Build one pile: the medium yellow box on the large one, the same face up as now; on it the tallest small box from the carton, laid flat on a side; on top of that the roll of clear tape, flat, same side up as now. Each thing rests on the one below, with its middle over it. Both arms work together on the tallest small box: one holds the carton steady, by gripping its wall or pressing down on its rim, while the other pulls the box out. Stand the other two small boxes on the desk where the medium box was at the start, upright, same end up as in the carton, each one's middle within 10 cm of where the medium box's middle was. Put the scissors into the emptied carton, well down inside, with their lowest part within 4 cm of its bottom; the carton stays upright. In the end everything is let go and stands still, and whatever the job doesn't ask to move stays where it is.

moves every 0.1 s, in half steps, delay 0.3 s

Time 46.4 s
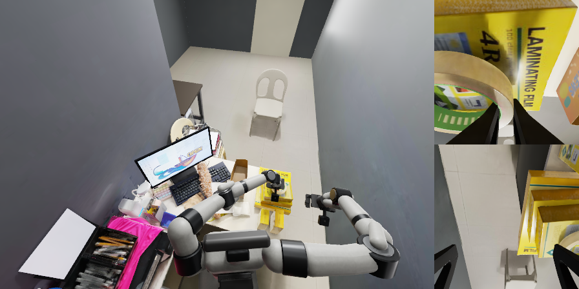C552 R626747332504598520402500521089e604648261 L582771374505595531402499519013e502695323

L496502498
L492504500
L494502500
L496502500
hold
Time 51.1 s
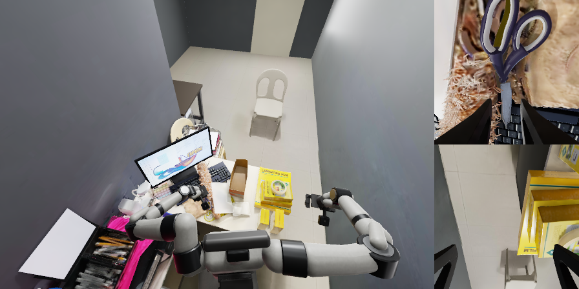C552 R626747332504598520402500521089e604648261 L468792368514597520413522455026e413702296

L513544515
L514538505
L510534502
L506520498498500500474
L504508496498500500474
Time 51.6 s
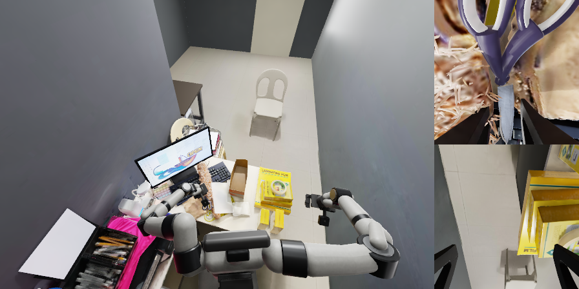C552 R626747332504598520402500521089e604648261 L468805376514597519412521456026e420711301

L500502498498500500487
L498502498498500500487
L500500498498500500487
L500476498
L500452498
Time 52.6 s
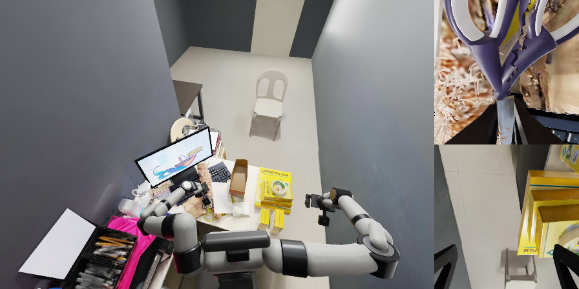C552 R626747332504598520402500521089e604648261 L471790376515597519412522458014e418706302

L551398531510510506490
L572422542515514511490
L602436551519520511490
L617462556521524511490
L613482556519524513490
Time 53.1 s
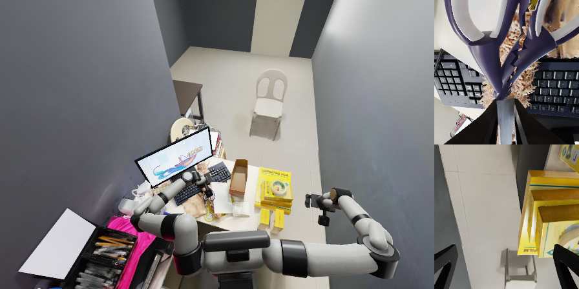C552 R626747332504598520402500521089e604648261 L479769382510596525408518466014e419700305

L609496554517524515490
L615494554519524513490
L619494556521524511490e602520549
L621498554521526511490e608514543
L618508548517524511490
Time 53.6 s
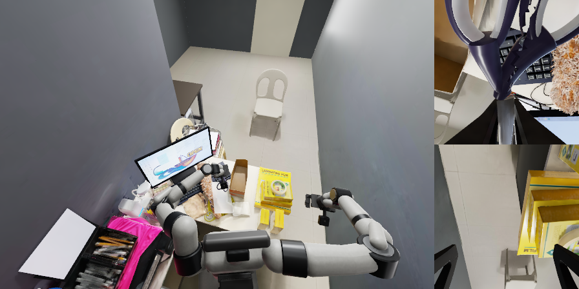C552 R626747332504598520402500521089e604648261 L507764398505591540401511487014e438704319

L612512544518522509490
L586512532514518507490
L565512521510514504490
L533504512506508502490
L512500503
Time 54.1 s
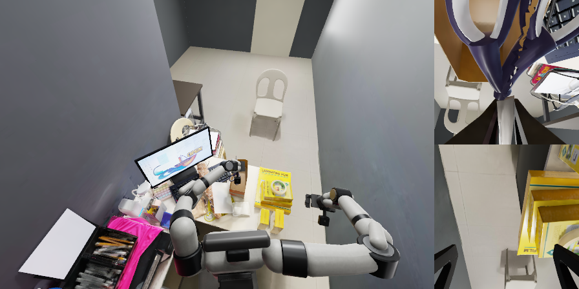C552 R626747332504598520402500521089e604648261 L532768410505584553400502507014e461706328

L504496500
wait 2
L502518500500500500490
L504542500500498500490
L506566496
L508580492
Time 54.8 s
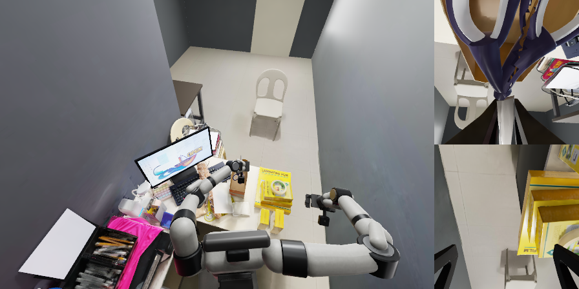C552 R626747332504598520402500521089e604648261 L535771412506583556400500510014e470706328

L510580493
L510574495
L512560495
L512546497
L512532499
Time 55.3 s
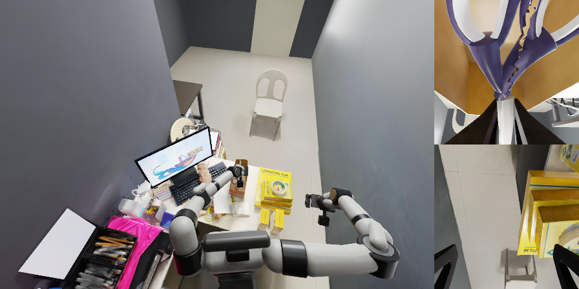C552 R626747332504598520402500521089e604648261 L535791411504583555400499510014e478709327

L514522499
L514510497500498498514
L512504495500498498512
L506500498500498498510
hold
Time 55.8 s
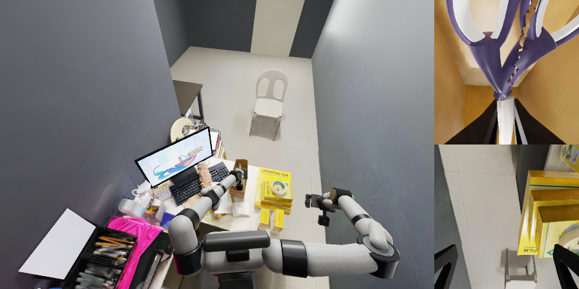C552 R626747332504598520402500521089e604648261 L535797412504583555400499509014e485709327

hold
hold
hold
hold
L500480500
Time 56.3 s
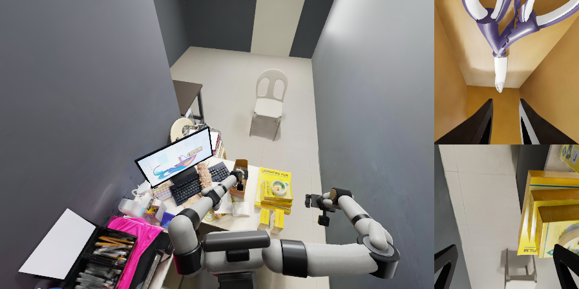C552 R626747332504598520402500521089e604648261 L536797412505583555400500509024e486708327

L498456500
L491420512e443464515
L477408517e435458517
L470402504498500506513
L466402490492502506513
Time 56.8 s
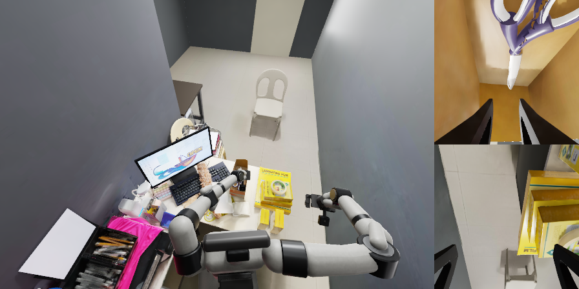C552 R626747332504598520402500521089e604648261 L539789410507584554400503508024e480706327

L457408480486504505525
L451418472482504505519
L457438478484502505519
L467450488490500505511
L482474493496502504506
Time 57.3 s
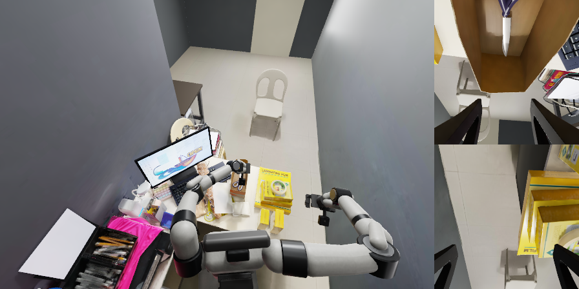C552 R626747332504598520402500521089e604648261 L534767404506589544401502511052e466696330

L490492500
L492498504
L494498502
L494498502
L494498502
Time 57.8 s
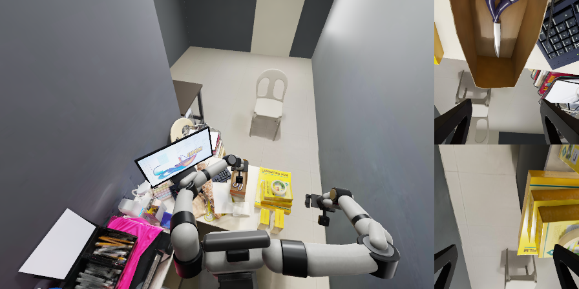C552 R626747332504598520402500521089e604648261 L531760402505591540401500511062e461692331

L496498502
hold
hold
hold
hold
hold
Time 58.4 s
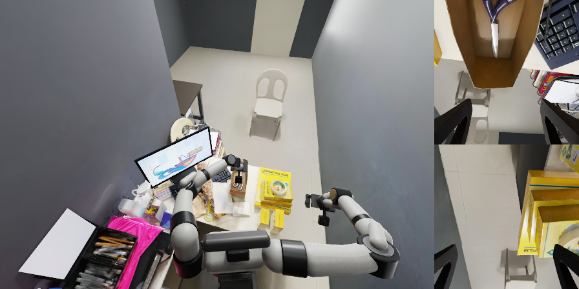C552 R626747332504598520402500521089e604648261 L530760402504591540401500511062e461691331

hold
hold
hold
hold
hold
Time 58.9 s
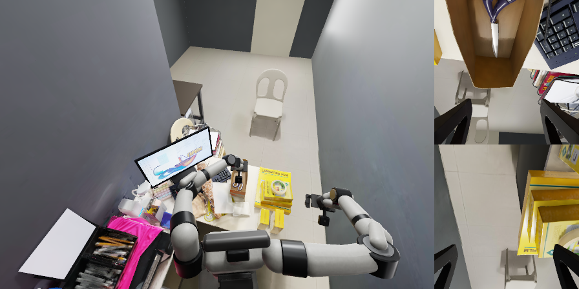C552 R626747332504598520402500521089e604648261 L530760402504591540401500511062e461691331

hold
hold
hold
hold
hold
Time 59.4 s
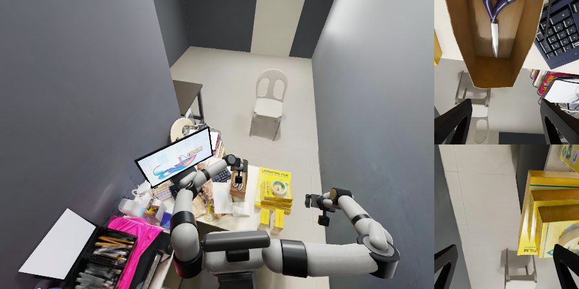C552 R626747332504598520402500521089e604648261 L530760402504591540401500511062e461691331

done
